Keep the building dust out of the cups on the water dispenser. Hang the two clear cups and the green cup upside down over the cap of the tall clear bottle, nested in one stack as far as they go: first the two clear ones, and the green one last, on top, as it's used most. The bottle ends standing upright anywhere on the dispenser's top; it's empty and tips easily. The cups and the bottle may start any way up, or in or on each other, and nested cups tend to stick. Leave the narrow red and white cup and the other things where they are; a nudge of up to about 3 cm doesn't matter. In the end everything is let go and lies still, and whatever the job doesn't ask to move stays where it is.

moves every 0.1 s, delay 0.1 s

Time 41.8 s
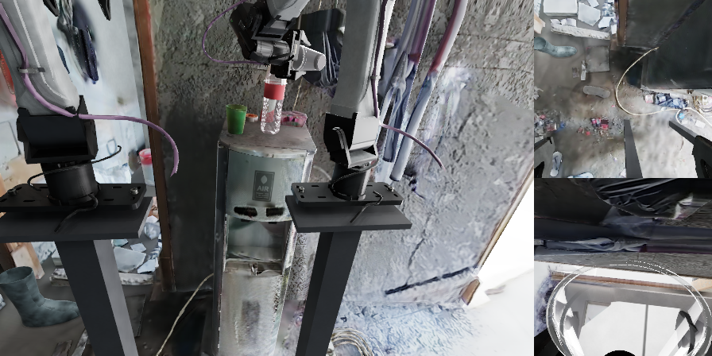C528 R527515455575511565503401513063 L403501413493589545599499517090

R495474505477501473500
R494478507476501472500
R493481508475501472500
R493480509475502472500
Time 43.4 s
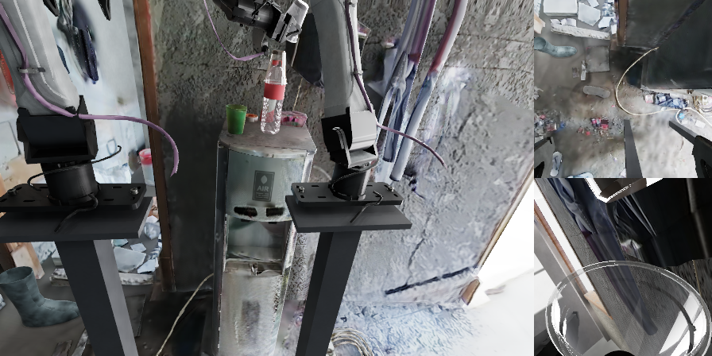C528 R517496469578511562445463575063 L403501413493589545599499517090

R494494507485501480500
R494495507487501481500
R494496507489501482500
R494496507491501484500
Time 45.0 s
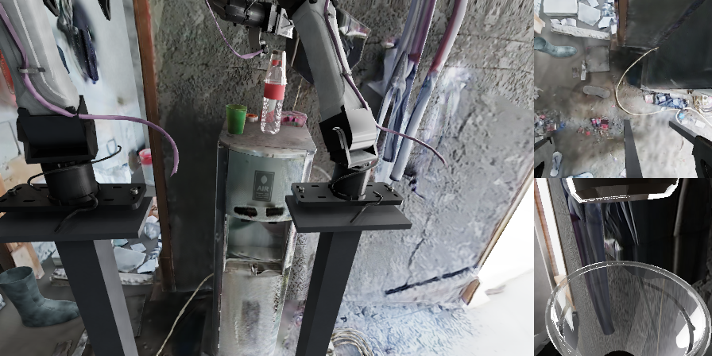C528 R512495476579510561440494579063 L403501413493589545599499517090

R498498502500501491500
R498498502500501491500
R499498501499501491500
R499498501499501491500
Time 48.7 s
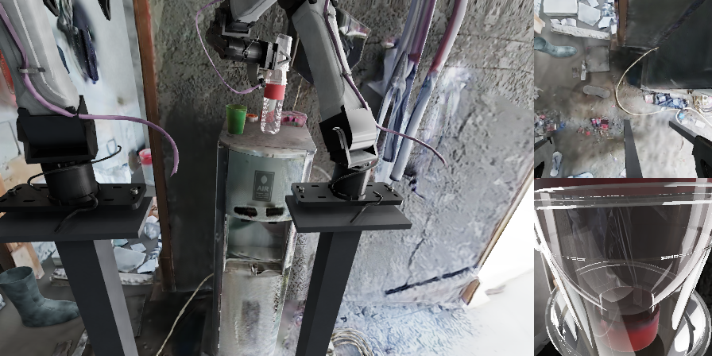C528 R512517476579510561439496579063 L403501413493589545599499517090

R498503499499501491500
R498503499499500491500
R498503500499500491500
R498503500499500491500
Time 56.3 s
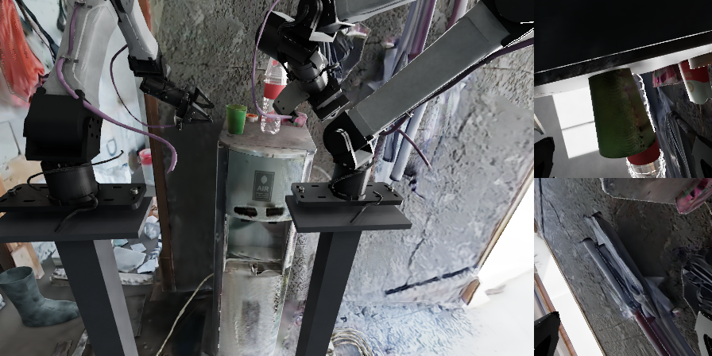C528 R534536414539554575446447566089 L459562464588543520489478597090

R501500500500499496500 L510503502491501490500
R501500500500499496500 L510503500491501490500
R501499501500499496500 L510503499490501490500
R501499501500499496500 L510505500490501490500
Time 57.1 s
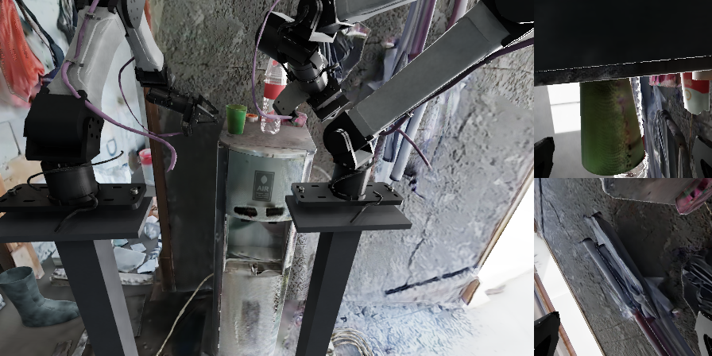C528 R533536414539554575446447566089 L462565467593534516486493599090

R501499501500499496500 L506503496493501494500
R501499501500499496500 L506503495494502495500
R501498501501500497500 L506504494495502495500
R501498501501500497500 L505504494495502495500
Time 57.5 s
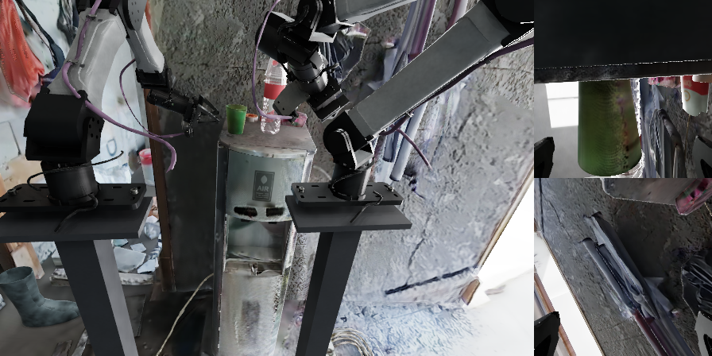C528 R533536414539554575446448566089 L463565467593533515485496599090

R501498500 L505504494495502496500
R501498500 L505504494495502496500
R501498500 L505504494495502496500
R501498501 L505504494495502496500
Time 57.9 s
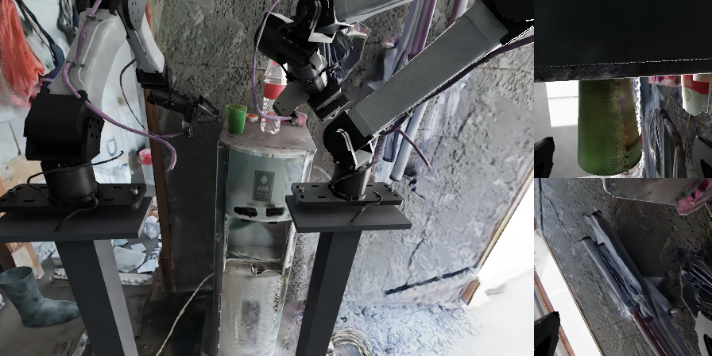C528 R533536414539553575445449565089 L463564467593532515485497599090

R501498501 L505505494495502496500
R501498500 L505504494495502496500
R501497500 L504504495496502496500
R501497500 L503502496496501497500
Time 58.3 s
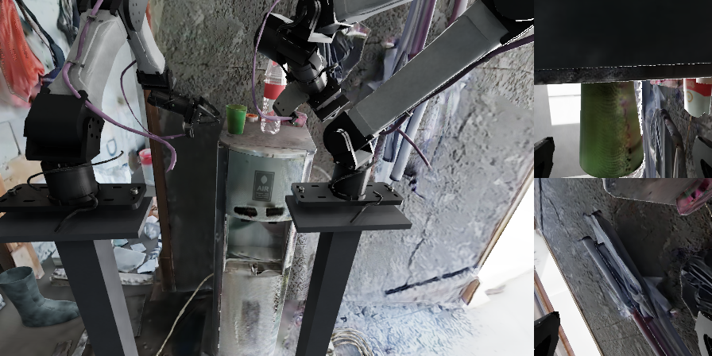C528 R533537414539553575444449566089 L464565467594532514486498599090

R502497501 L502502497497501497500
R501497501 L502502497497501497500
R501498501 L502502497497501497500
R501498501 L502502497497501497500
R501497501 L502502497497501498500
R501497501 L502502497497501498500
R501497501 L502502497497501498500
R501497501 L502502497497501498500
R501497501 L502502497497501498500
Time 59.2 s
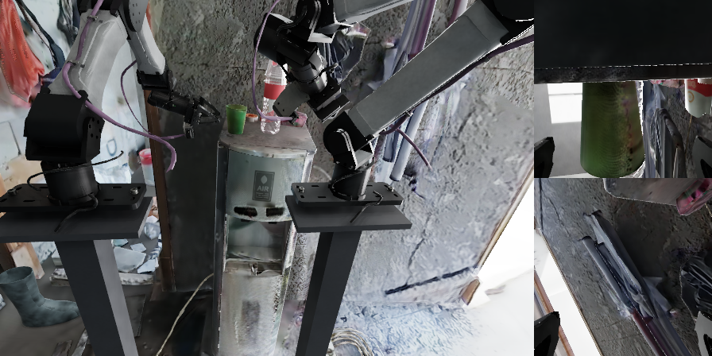C528 R533536414539553575444449565089 L464565467594531514486499599090

R501498501 L502502497498501498500
R501498501 L502502497498501498500
L502502497
L502502497
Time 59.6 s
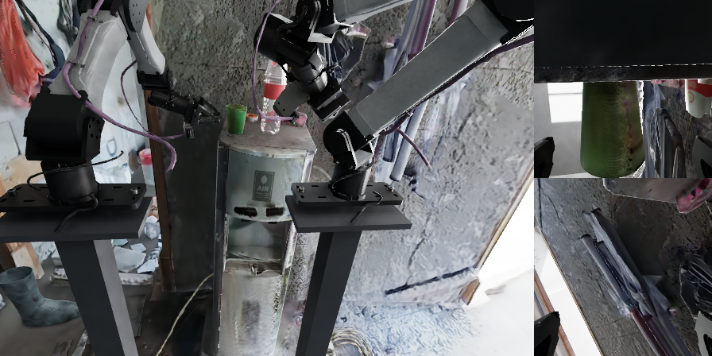C528 R534536414540553575444449565089 L464565467594531513486499599090

L507505497498503498500
L513507496498505498500
L519509496498506498500
L522510494498506498500
L521508495498506498500
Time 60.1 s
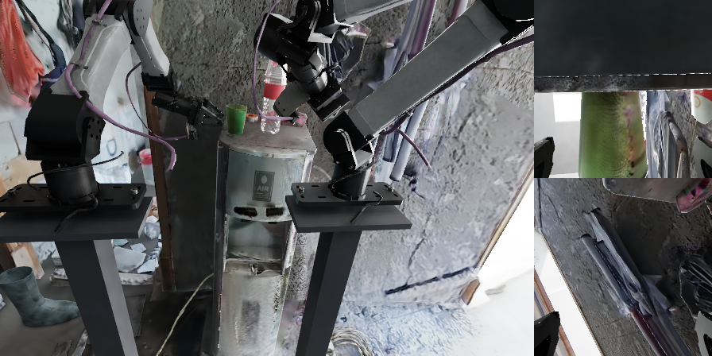C528 R534536414540552575444449565089 L467567467595531510490500599090

L518507497498505498500
L512504498499504498500
L509504497499503498500
L509504497499503498500
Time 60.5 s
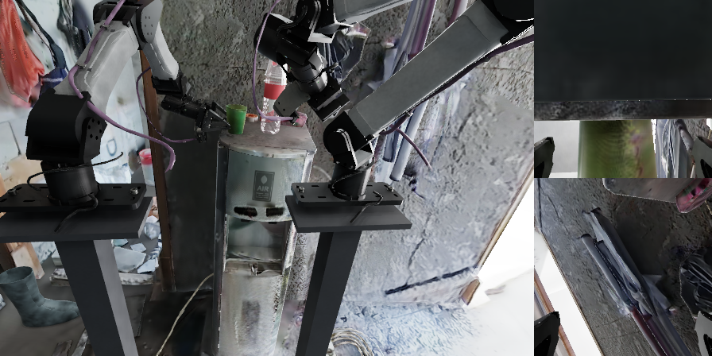C528 R534536414540552575444449565089 L473568467595530505494500600090

L510505497499503499500
L508504497498503499500
L508504497498503499500
L507504497
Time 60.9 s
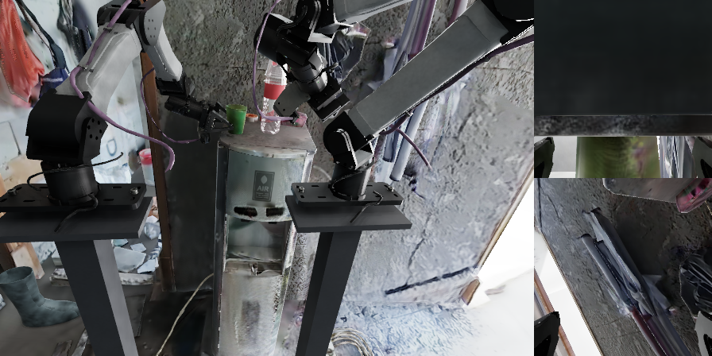C528 R534536414540552575444449565089 L475569466595530503497501600090

L506505496
L506505496
L505505497499502499500
L504505497
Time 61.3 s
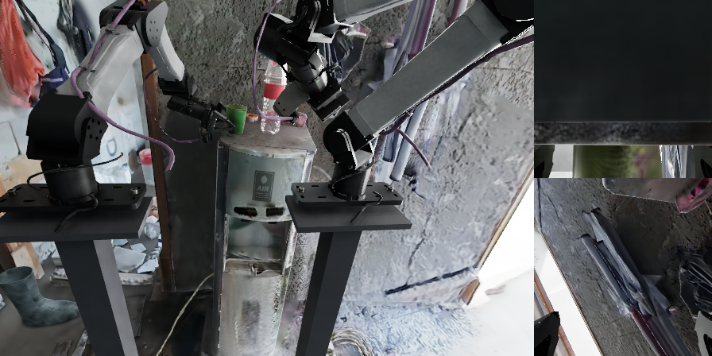C528 R534536414540552575444449565089 L477569466595530502498500600090

L502505497
L501504497
L501504497
L501504497
L501503497
L501504497
L501504497
L501504497
L501504497
L501503497
L501503498
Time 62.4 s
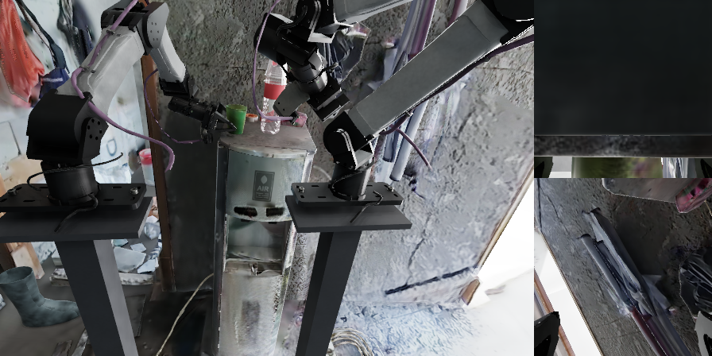C528 R534536414540552575444449565089 L477570466595530501498500600090

L501501498
hold
L501499499
hold
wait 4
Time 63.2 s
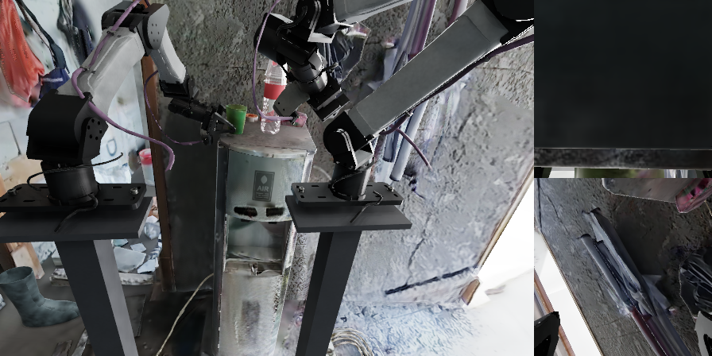C528 R534536414540552575444449565089 L478570466595530501499501600090

L501499500500500499495
L501499500500500499495
L500500500499500500492
L500501499499500500492
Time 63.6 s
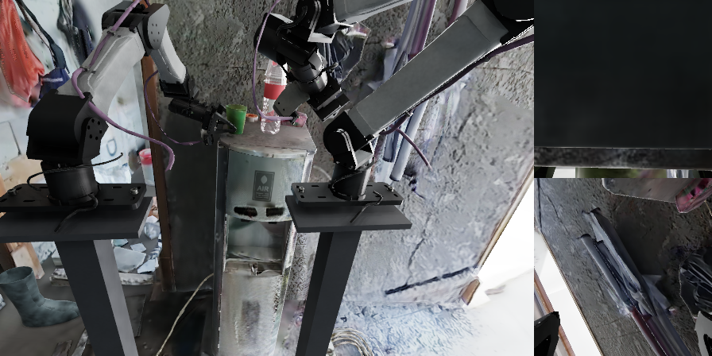C528 R534536414540552575444449565089 L478570466596529501499501600084

L500501500499500500492
L500501500499500500492
L500501500500500500492
L500501499500500500492
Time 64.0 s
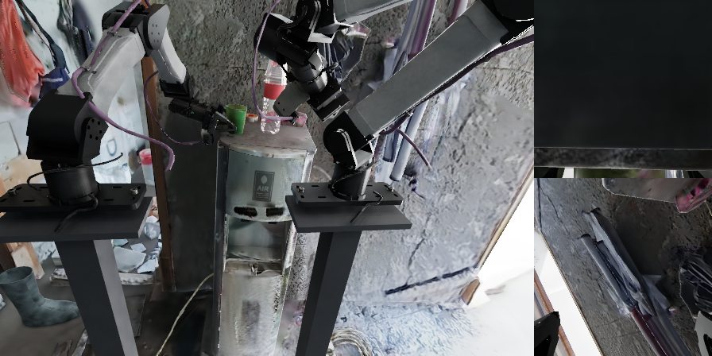C528 R534536414540552575444449565089 L478570466596529500499501600072

L500500499500500500492
L500500499500500500492
L500501499499500500492
L500501499499500500492
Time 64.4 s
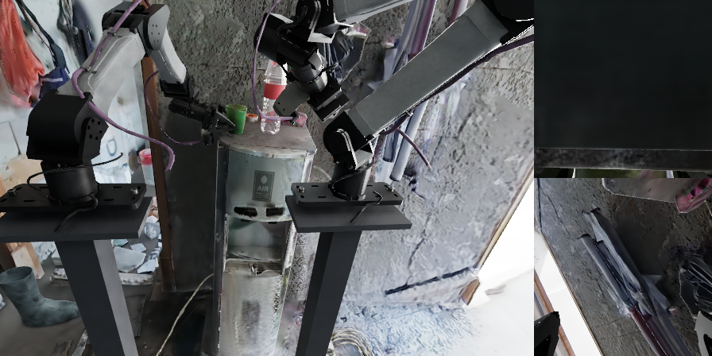C528 R534536414540552575444449565089 L478570466596529500499501600060

L500501499500499500492
L500500500500499500492
L499501499499500500495
L499501498499500501495
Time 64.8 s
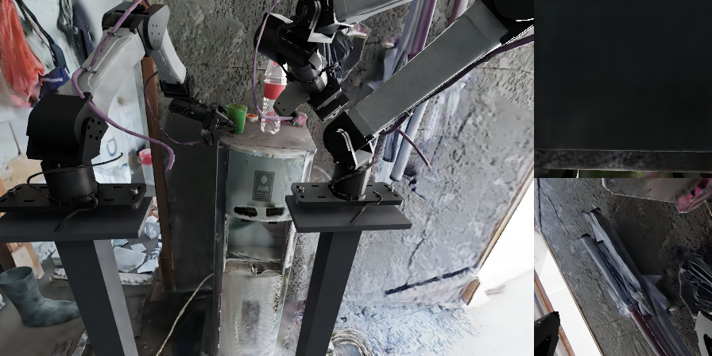C528 R534536414540552575444449565089 L478570466596529501499501600056

L499501498499500501506
hold
hold
hold
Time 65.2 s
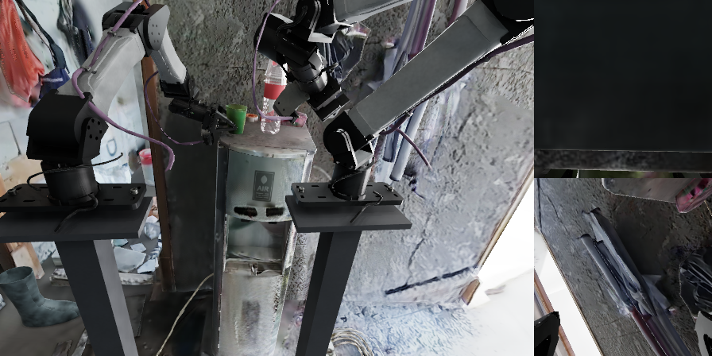C528 R534536414540552575444449565089 L478570466596529500500501600056

L499491502506500502500
L499482504512501504500
L498474504519501507500
L496467505525500510500
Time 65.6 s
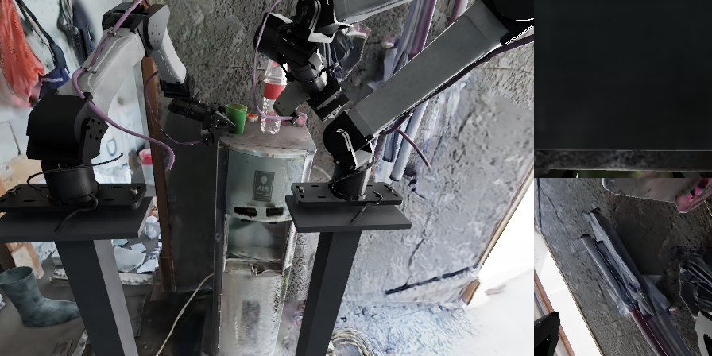C528 R534536414540552575444449565089 L478570466596529500501497600056

L495460505529500512500
L495455508532500513500
L495455510533500513500
L495459509532500513500
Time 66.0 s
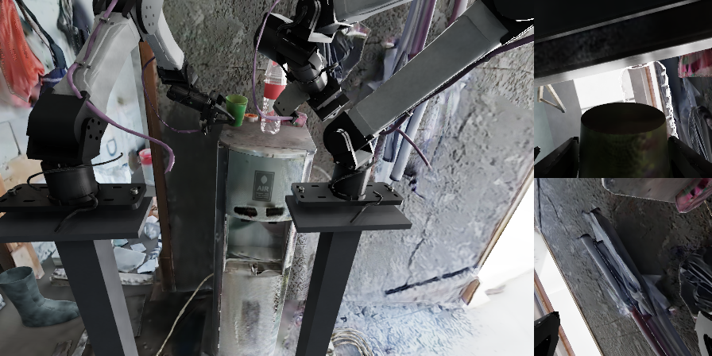C528 R534536414540552575444449565089 L477561466593537506503477597056

L495461508531500513500
L495461508532500514500
L495459509532500514500
L496457509533500514500
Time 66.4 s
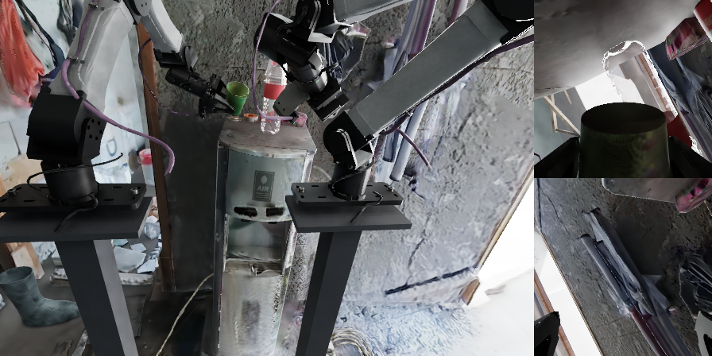C528 R534536414540552575444449565089 L476552466589544514509454588056

L496455510534501513500
L497455510534501513500
L497454510534501513500
L498454510534500513500
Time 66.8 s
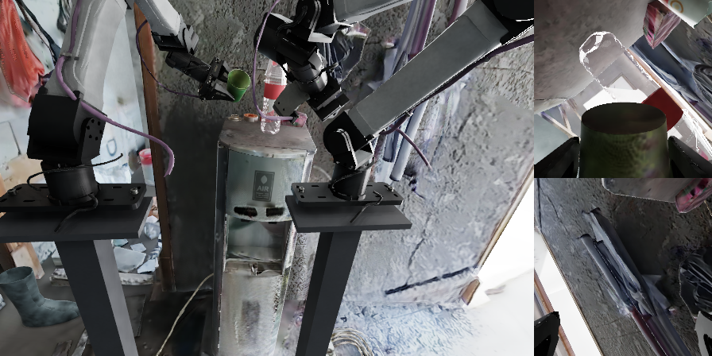C528 R534536414540552575444449565089 L476543468585548523517434573056

L499452510535500513500
L499451510535501513500
L500449511536501513500
L500449511536501512500
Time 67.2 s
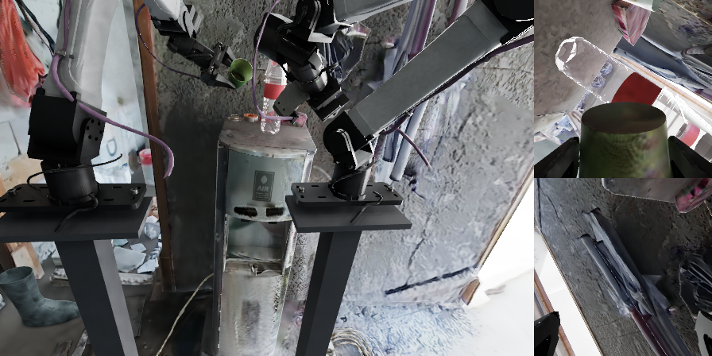C528 R534536414540552575444449565089 L478533469581549532527420554056

L501447511536501512500
L501446511537501512500
L502445510537500511500
L503442511538500511500
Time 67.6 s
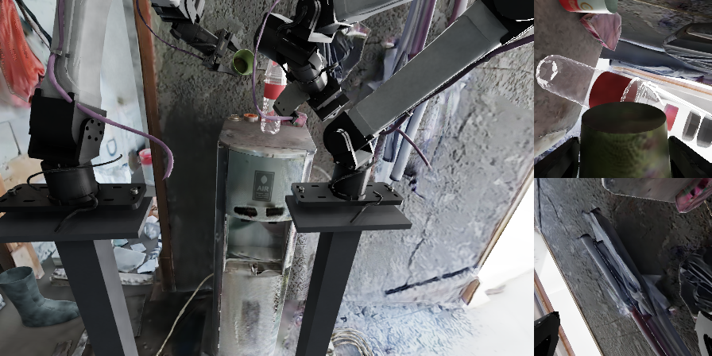C528 R534536414540552575444449565089 L480524470578548541538413531056

L504441510539500511500
L504441510539500510500
L504440511539500510500
L504439510540500510500
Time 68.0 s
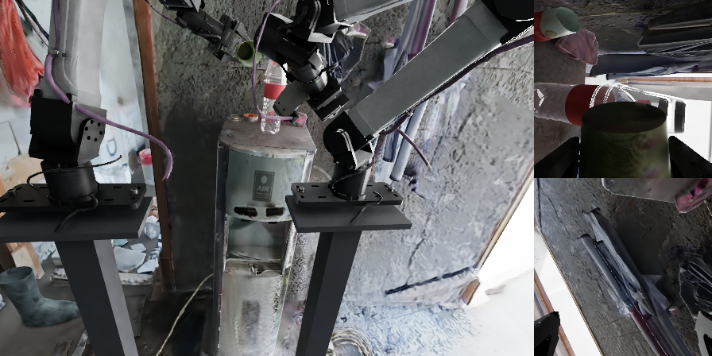C528 R534536414540552575444449565089 L483514471576543549547412505056

L505438510540500509500
L506435510541499509500
L506432509542499508500
L506430509543499508500
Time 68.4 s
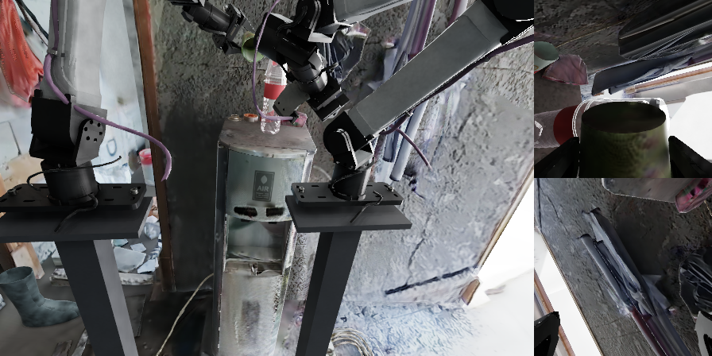C528 R534536414540552575444449565089 L487508472575537555554418481056

L506430508544498507500
L506429508544497507500
L507430507545497507500
L507431505544496506500
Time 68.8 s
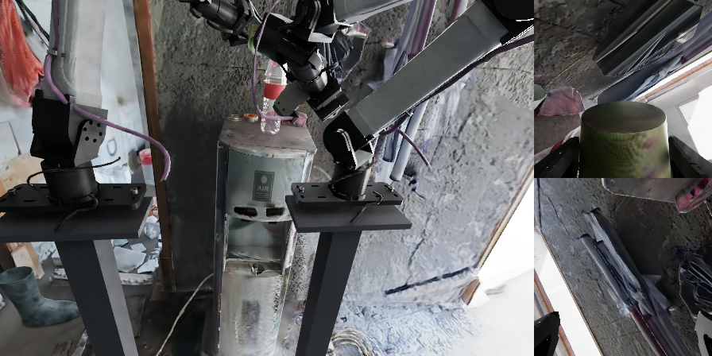C528 R534536414540552575444449565089 L492501474575527561559432458056

L506434505544495506500
L506438505544495505500
L506444504543494505500
L506451505542493505500
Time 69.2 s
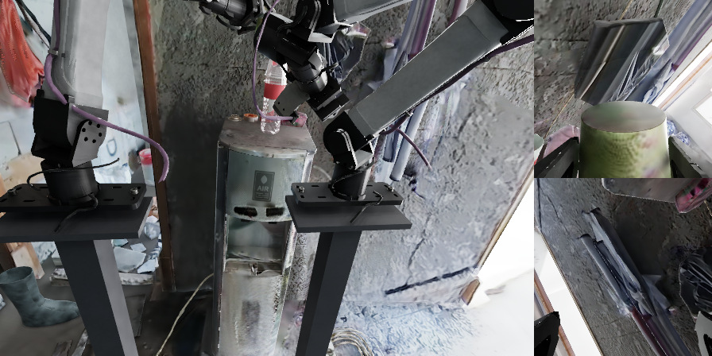C528 R534536414540552575444449565089 L498491475575513565562453438056

L508463505539492505500
L510472506537491504500
L510483508532491504500
L509488508528491503500
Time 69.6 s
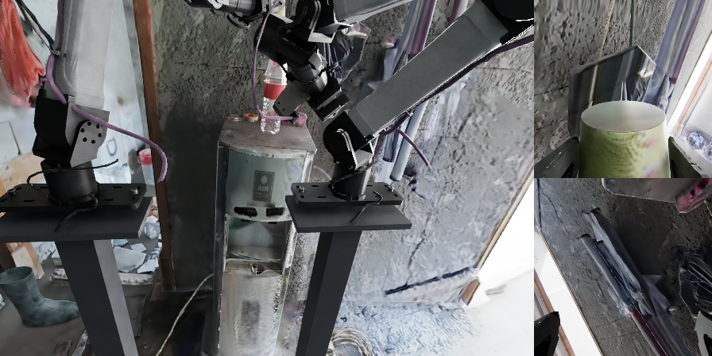C528 R534536414540552575444449565089 L504486475575498567565478427056

L502485506523491501500
L499482504520491499500
L497481503518492498500
L498483503516493497500
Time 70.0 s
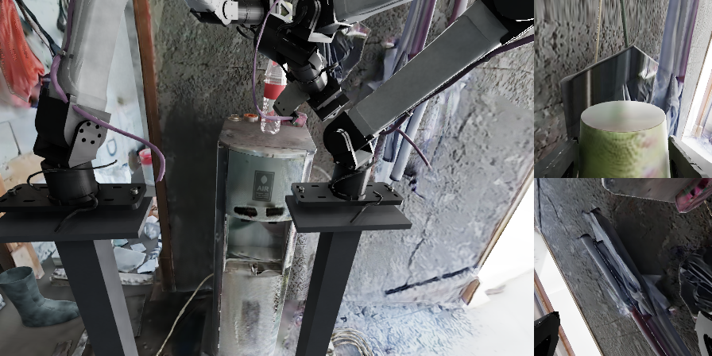C528 R534536414540552575444449565089 L508488476573492567567492426056

L497486503513493497500
L497489503511494497500
L497489503510494497500
L497489502510494497500
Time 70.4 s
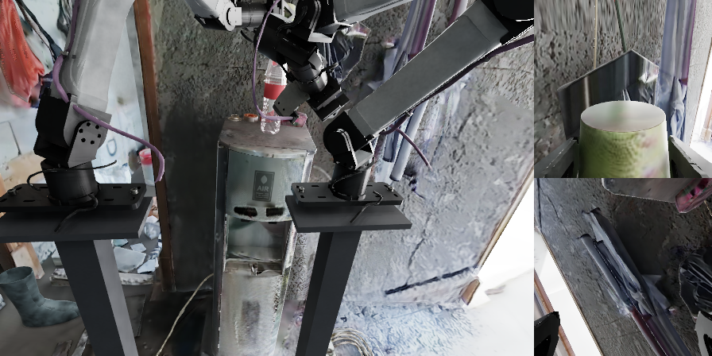C528 R534536414540552575444449565089 L510489477573488568568497427056

L497489502509495497500
L495487502508495497500
L493485502508495496500
L492483502508495496500
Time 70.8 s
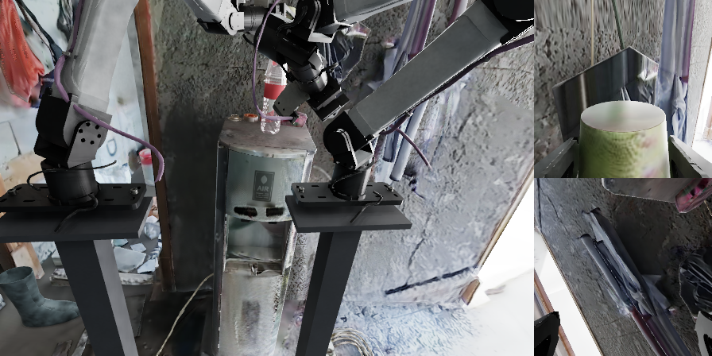C528 R534536414540552575444449565089 L512490477573488567568499427056

L492482501508495496500
L492483501507495496500
L492483501507495496500
L492483501507495496500
L492483501507495496500
L492483502507495496500
L492483501507495496500
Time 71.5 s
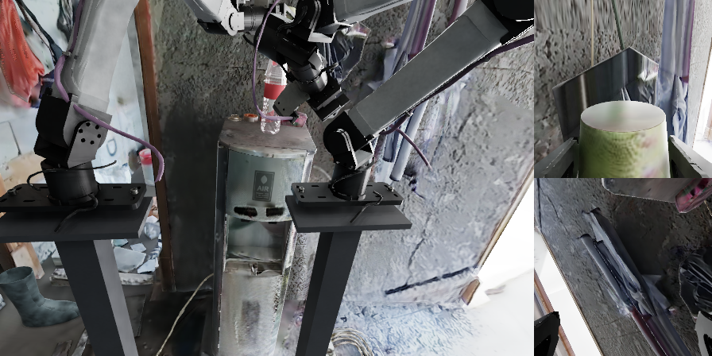C528 R534536414540552575444449565089 L512490477573487568568500427056

L493485501506496496500
L493486500506496496500
L494487500505496497500
L494487500505496497500
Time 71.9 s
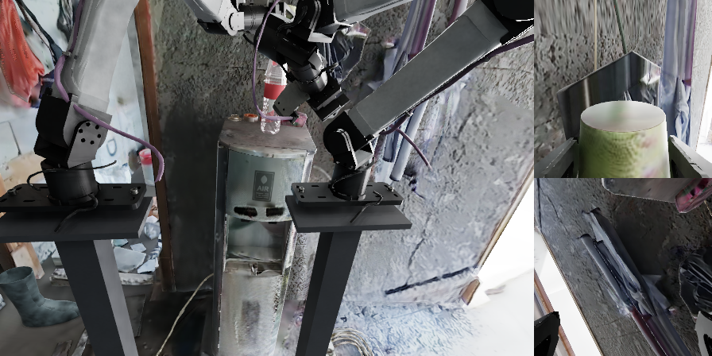C528 R534536414540552575444449565089 L511489477572486568569500428056

L494488500505497497500
L494488500505497497500
L495488500505497497500
L494488500505497497500
L494488500505497497500
L494488500505497497500
L495488500505497497500
L494488500505497497500
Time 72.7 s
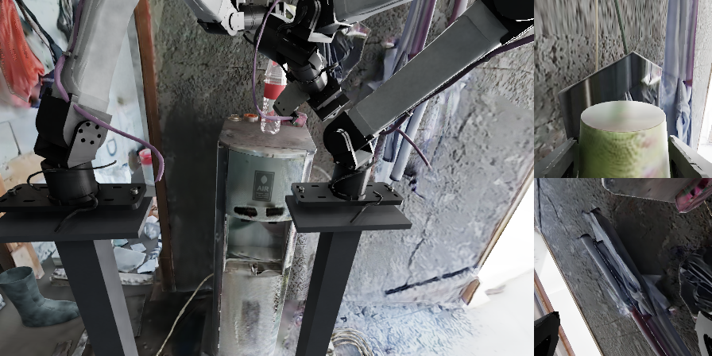C528 R534536414540552575444449565089 L511489477571485569569501428056

L495490499504497497500
L495491499504498498500
L496492499503498498500
L496491499503498498500
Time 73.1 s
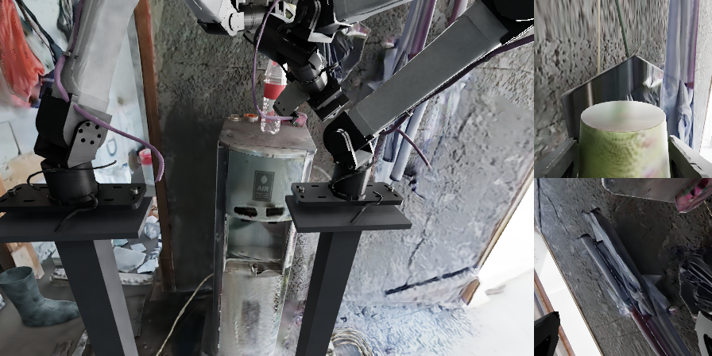C528 R534536414540552575444449565089 L511488477571484569570501429056

L496491499503498498500
L496491499503498498500
L496491499503498498500
L496491499503498498500
L497492499503498498500
L497492499503499498500
L498493499
L499494498
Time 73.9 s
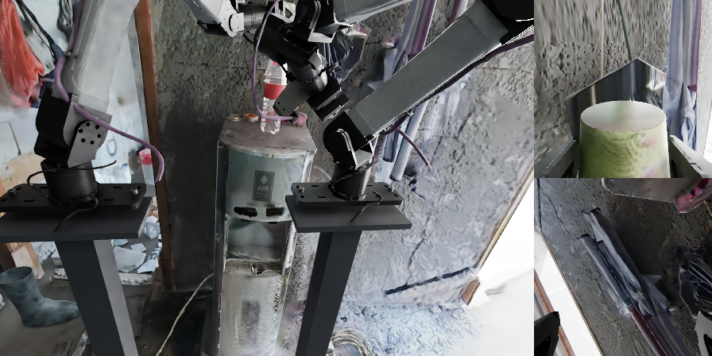C528 R534536414540552575444449565089 L510487478569482570571501430056

L499496499
L499497499
L499497499
L499497499
L499497499
L499497499
L500501497501500499500
L501506494503500498500
